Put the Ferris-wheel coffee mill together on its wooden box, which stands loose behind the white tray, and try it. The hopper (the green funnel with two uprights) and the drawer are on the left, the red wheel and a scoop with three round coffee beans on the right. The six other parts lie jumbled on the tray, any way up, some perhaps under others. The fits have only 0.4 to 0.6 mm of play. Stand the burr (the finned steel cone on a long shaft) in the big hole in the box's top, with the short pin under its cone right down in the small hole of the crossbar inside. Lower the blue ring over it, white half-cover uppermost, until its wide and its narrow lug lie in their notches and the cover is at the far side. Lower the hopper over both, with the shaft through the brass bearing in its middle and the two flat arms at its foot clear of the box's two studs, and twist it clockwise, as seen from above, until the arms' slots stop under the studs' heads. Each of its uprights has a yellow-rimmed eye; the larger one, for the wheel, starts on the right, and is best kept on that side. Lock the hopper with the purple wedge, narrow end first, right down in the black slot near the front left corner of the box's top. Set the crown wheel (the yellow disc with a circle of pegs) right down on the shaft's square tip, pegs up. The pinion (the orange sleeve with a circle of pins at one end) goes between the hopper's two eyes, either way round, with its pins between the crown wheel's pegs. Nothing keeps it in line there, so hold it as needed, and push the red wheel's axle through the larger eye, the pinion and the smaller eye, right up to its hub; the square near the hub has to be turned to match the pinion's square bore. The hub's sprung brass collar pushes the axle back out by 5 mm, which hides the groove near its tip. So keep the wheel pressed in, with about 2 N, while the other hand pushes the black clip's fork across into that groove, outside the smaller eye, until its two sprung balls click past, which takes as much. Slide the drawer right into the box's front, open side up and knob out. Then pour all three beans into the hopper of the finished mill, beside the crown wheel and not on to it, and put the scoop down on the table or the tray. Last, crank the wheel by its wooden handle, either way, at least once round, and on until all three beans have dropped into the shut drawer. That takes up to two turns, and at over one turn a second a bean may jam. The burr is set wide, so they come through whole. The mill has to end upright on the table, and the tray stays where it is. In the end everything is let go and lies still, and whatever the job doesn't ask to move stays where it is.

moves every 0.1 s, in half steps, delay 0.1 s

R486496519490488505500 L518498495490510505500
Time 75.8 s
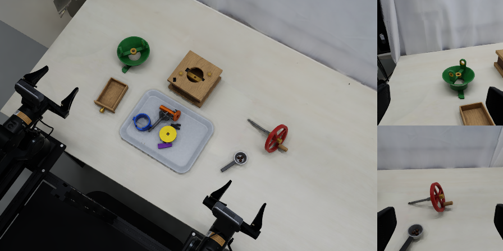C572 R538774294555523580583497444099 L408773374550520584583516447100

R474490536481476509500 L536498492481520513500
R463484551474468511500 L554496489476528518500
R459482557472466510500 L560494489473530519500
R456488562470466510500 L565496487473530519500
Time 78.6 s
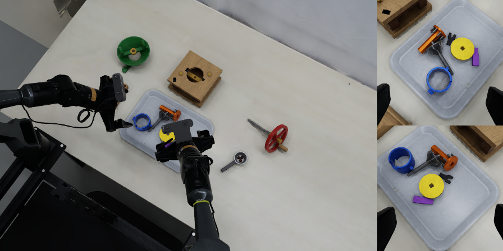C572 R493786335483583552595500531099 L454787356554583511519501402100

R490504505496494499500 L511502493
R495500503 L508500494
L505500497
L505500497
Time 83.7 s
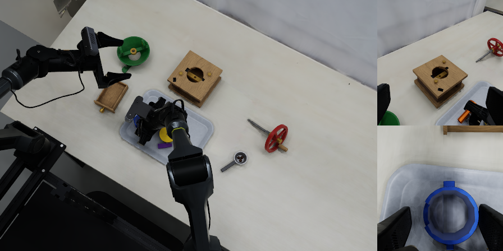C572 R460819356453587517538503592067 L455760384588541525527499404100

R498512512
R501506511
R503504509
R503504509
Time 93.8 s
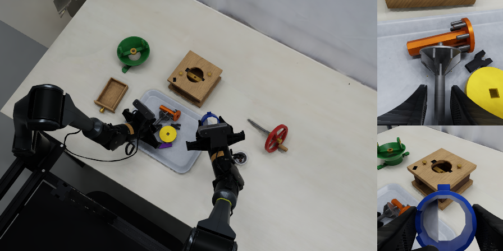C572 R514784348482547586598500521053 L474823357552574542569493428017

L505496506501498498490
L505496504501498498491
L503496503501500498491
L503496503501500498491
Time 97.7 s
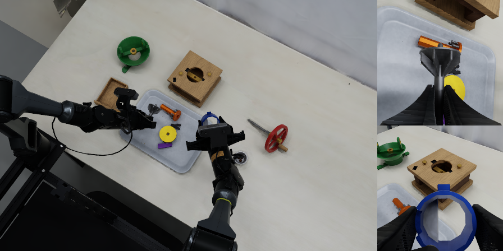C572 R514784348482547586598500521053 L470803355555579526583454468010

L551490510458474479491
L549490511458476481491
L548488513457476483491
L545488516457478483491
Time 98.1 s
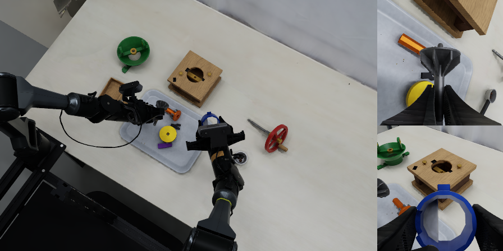C572 R514784348482547586598500521053 L478801357561577518579439492010

L545486518457476484491
L542486519454476486491
L540484519454478486491
L535486521455480488491
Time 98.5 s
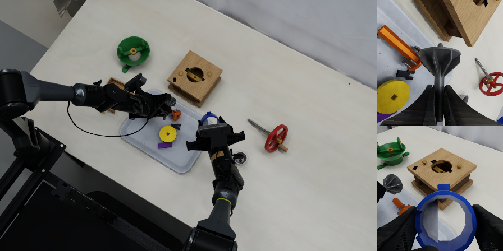C572 R514784348482547586598500521053 L485798361566574510572433518010

L531484522455480488491
L528484525453480490491
L527484529453480490491
L522484530452480492491
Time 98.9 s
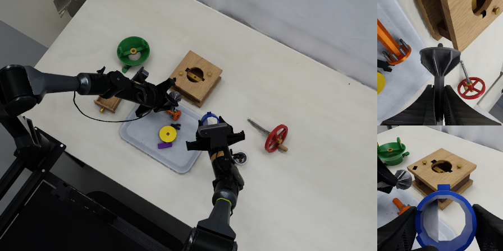C572 R514784348482547586598500521053 L489795365571571501564436543010

L520484531452480493491
L515484532452480493491
L513484533451480495491
L508484534451482497491
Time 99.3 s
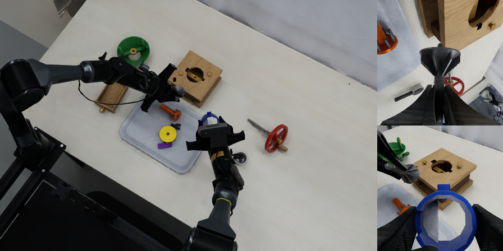C572 R514784348482547586598500521053 L492792371574567493554447566010

L504484535451482497491
L501484536450482499491
L503486539450484499491
L522490551451484497491
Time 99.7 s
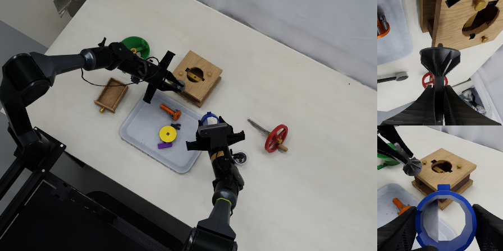C572 R514784348482547586598500521053 L493789377577563486544465583010

L538494560449484495491
L533498544463490497491
L532504539466492496491
L534508540468492494491
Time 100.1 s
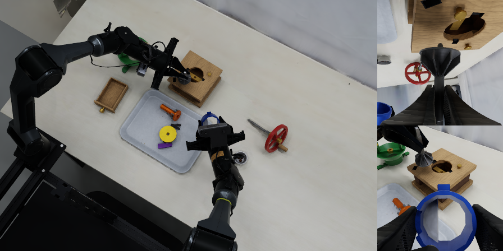C572 R514784348482547586598500521053 L498789387579557480536483592010

L536508540468492494491
L526504531475494494491
L518508524480496496491
L514514517485498495491
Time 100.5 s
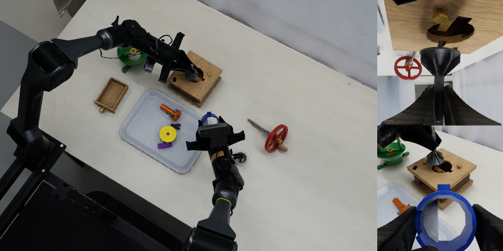C572 R514784348482547586598500521053 L503791392581553476532494595010

L510518514485498495491
L509516513487498496491
L507512511489498496491
L504510508491500495491
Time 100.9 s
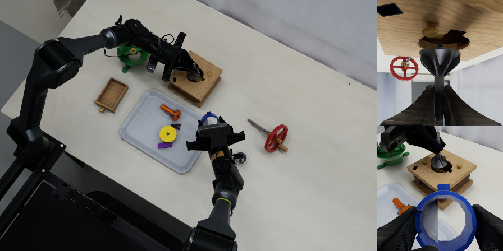C572 R514784348482547586598500521053 L504795394582552475530499595010

L503510505493500496491
L501512503495500496491
L501510503
L501506503
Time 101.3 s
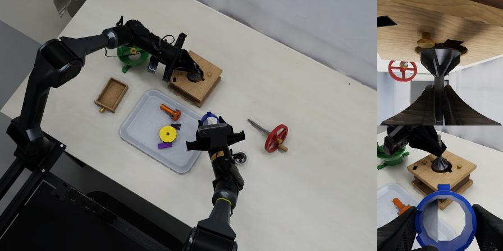C572 R514784348482547586598500521053 L505797395582551474530500595010

L499506502494500498491
L499504502494500498491
L499502502494500498491
hold
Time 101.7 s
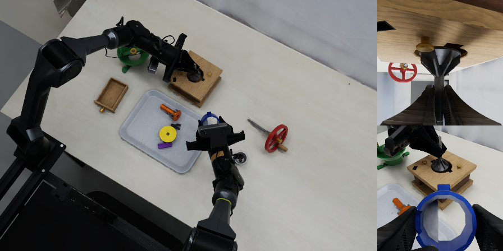C572 R514784348482547586598500521053 L505797395582551474530500595010

hold
hold
hold
L503496499
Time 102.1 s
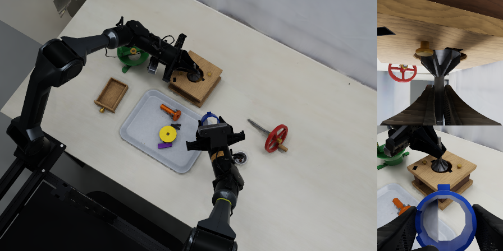C572 R514784348482547586598500521053 L504798395582550474530501595010

hold
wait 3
L501502496
L502504494
L500504494
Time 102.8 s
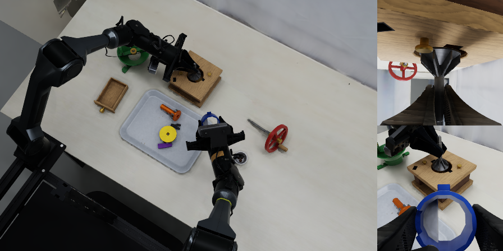C572 R514784348482547586598500521053 L505797395583549473530501595010

L499506496
L499506496
L497506495
L497508495
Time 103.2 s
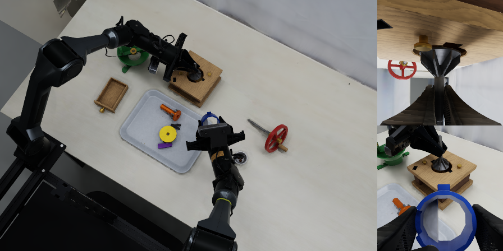C572 R514784348482547586598500521053 L505797395583549473530501595010

L497508495
L499504497
hold
hold
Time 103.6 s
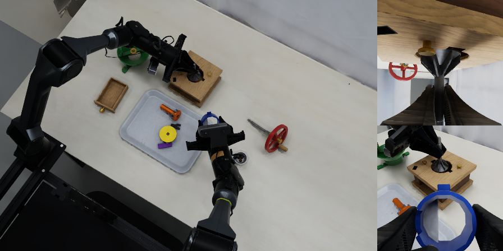C572 R514784348482547586598500521053 L504798395583549473530502595010

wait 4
L497502501502500501491
L494504505
L494506505
L496504505501500503491
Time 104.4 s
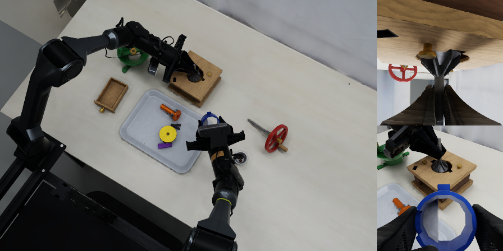C572 R514784348482547586598500521053 L504798395583550473530502595010

L496502507
L496502507
L496500505
L498500506
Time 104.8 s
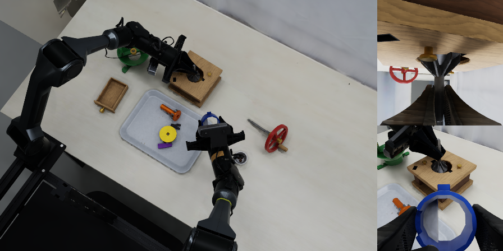C572 R514784348482547586598500521053 L504799394582550473530501595010

L498500508
L498500506
L499498504
hold
hold
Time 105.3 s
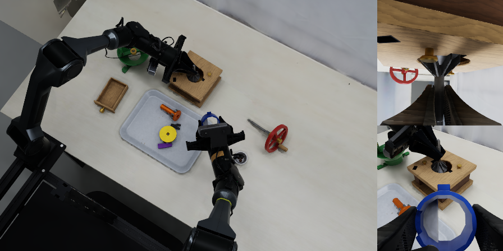C572 R514784348482547586598500521053 L504799395582551473530501595010

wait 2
L501502503
L503504503
L504508501
L502514501498500499491
L503518499
L505520497
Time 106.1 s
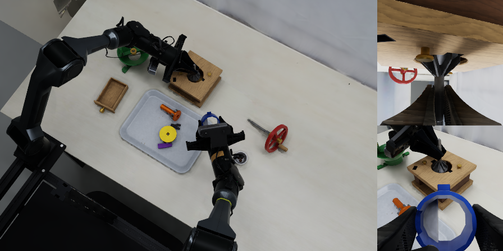C572 R514784348482547586598500521053 L504799395582551473530501595010

L505518497
L503518497
L501518496
L501518498
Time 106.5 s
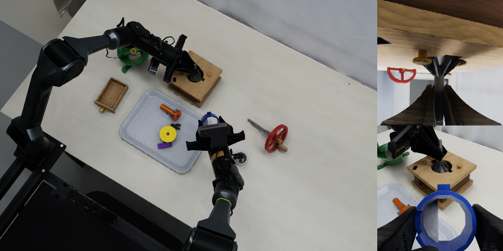C572 R514784348482547586598500521053 L505800395583550474529502596010

L501518498
L499516497
L499516497
L499512497
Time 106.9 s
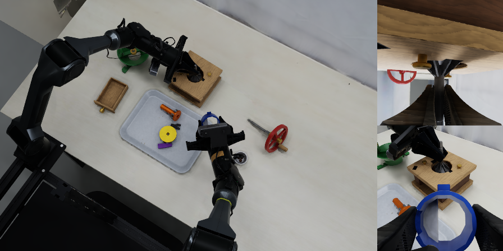C572 R514784348482547586598500521053 L505801395583550473530502595010

L499506497
hold
hold
L498502499500500500514
L498502499500500500514
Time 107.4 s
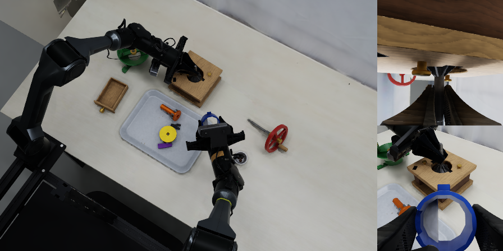C572 R514784348482547586598500521053 L505802395583550473530502595011

L498500499500500500511
hold
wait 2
R495498503504492487490 L487478507
R487494507508482473490 L474460511
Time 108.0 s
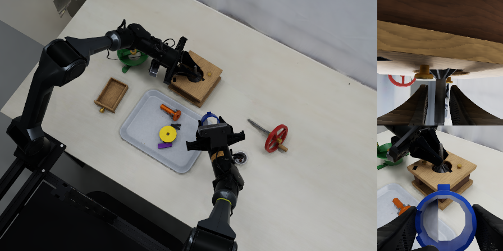C572 R514784348482547586598500521053 L505802395582550473530502595022

R482490511513474464490 L458440506509506499500
R479486514516472463490 L451430497515514498500
R476484516518470462490 L450430480524524497507
R474484515519468460490 L449434469528530496507
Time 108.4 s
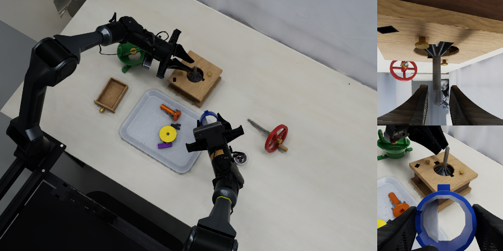C572 R513783349480546586593482531053 L499793397582551475532496595024

R475486513519468460490 L446440464532534497507
R473486513519468460490 L445444462534534498500
R473486513518470462490 L443448461536534499506
R471484512520470462490 L440450463535534500505
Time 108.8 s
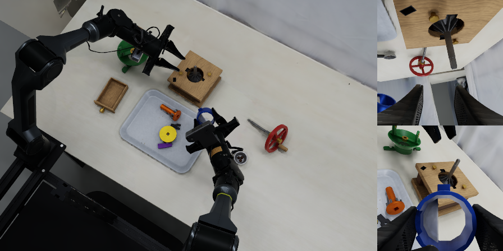C572 R510782351475543587581460543053 L491783393579554471546479586033

R473484513520470462490 L438454462537534501507
R472484510521470460490 L437456462537534503505
R472484510521470460490 L447460454537534503507
R472486510523472461490 L457462449535534502505
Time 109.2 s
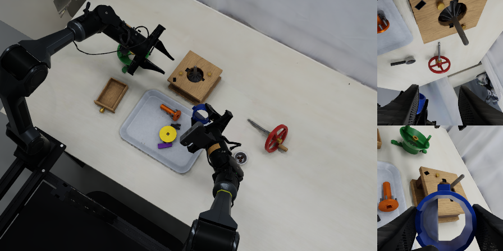C572 R506780353470540587562440550053 L482775387574560470560463571042

R472486510522472463490 L474464442535534502508
R472486508522472463490 L487466433537534503506
R474484509524472463490 L495464427537534503508
R472484508524472463490 L495464429537532501505
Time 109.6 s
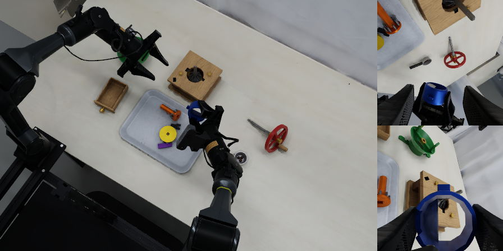C572 R503779355466538586540423550053 L479768379568567470570451551052

R472486508524472463490 L494464437538530499507
R472486508526474464490 L493466441539528497505
R472486508526474464490 L493472456532522497505
R471486506526474462490 L495478469526518498500
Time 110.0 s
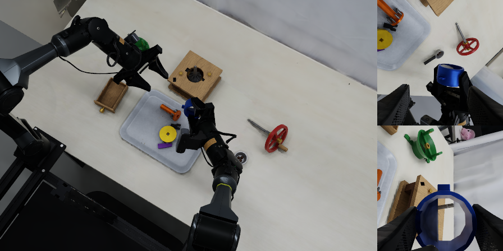C572 R500777356461535585516411543053 L478762368564572472577443528060

R471486506526474464490 L496488486517510499500
R471486506528474465490 L499494496511504499500
R471486506528474465490 L500496500506502500500
R472486504528476465490
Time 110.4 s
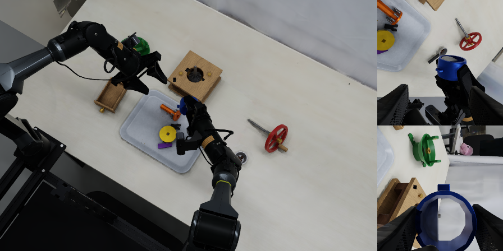C572 R497776357456532584491405531054 L477760365563573474578441520062

R472486504528476465490
R472486504530476465490
R472486504530476465490 L502496501
R472486504530476465490 L502496501
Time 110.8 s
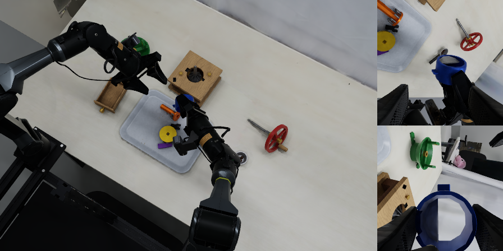C572 R493774358451529582469406515054 L477761365562574474578441519062

R472486502532476466490 L502496501
R472488502532476466490 L501496503
R470488501532476466490 L501496503
R470488501531478468490
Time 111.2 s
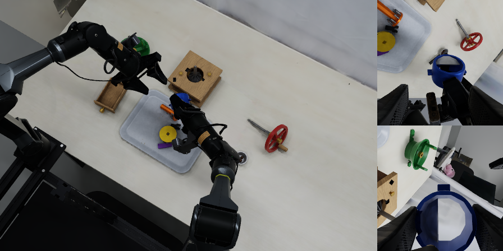C572 R490773359446526580451413495054 L477760365562574474578441518062

R473488500531478468490
R473488500530480470490
R479490500524484478490
R480490498523484480490
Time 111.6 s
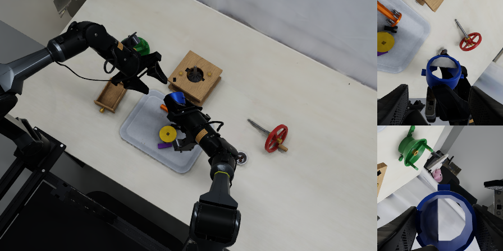C572 R487772359442523578438426476054 L478760365562574474578440518062

R478490497525484479490
R480490498520486481490
R482492499517488484490
R484492499514490488490
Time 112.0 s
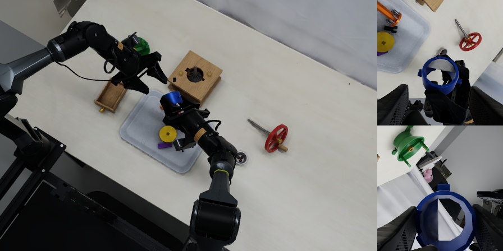C572 R485771359439521576432437463054 L478760365562574474578440518062

R488494498511492493490
R490494497508494496490
R492494498
R492496498
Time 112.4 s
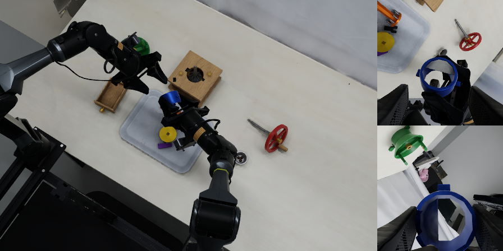C572 R484771359438521575430442458054 L478760365562574475578440518062

R492496498
R492496498
R494496498
R496498499
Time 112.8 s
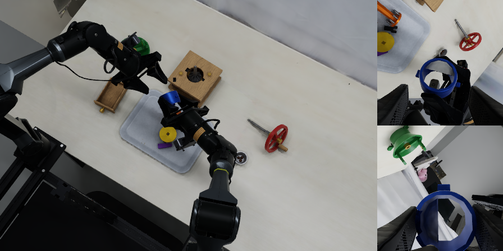C572 R484771359437520575431442457054 L478760365562574475578440518062

hold
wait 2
L513514493
L522526490
L527532487498500499500
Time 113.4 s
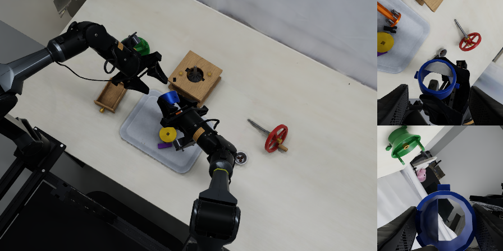C572 R483770359437520575431442457054 L478760365563574475578440518062

L525538487
L523536488
L518532489
L516528488
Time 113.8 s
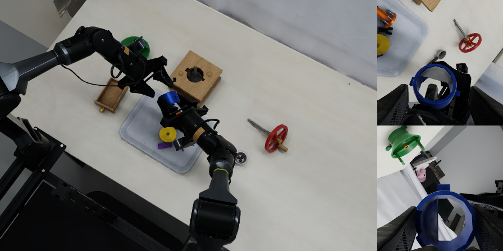C572 R483770359437520575431442457054 L482764364563574475577439517062

L514526490
L514526490
L514526490
L511524491
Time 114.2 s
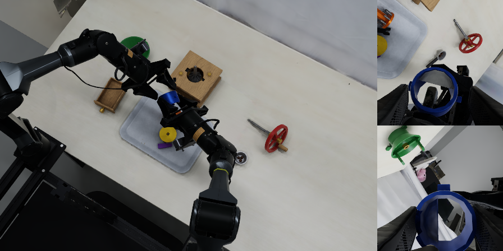C572 R483770359437520575431442457054 L484766363563573475577439517062

L509522492
L506518494
L504516493
L502516492
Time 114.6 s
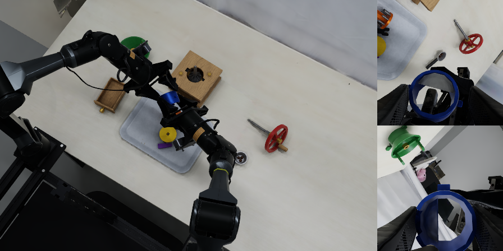C572 R483770359437520575431442457054 L485767363563573475577439517062

L502514492496500501479
L502514492496500501479
L504510495496500501489
L504506495496500499491
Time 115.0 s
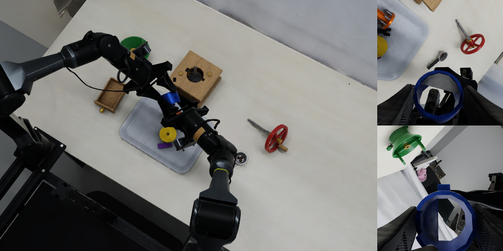C572 R484771359437520575431442457054 L484768362563574475578439517051

L504504495498500499491
R496498499 L504504495497498501491
R496496499 L504502495
R496496499 L504502495
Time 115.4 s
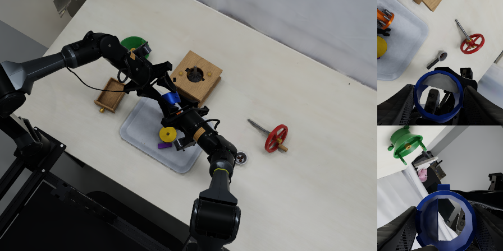C572 R484771359437520575430442457054 L485768362563573475577439517051

R496496499 L502502494
R496496499 L502502494
R496496499 L502502494
R496496499 L502502494
R496496499 L502502494
R496496499 L502502494
R496496499499498502514 L502502494
R496496499499498502512 L502502494
R496496499499500502508 L501502496
L496496505
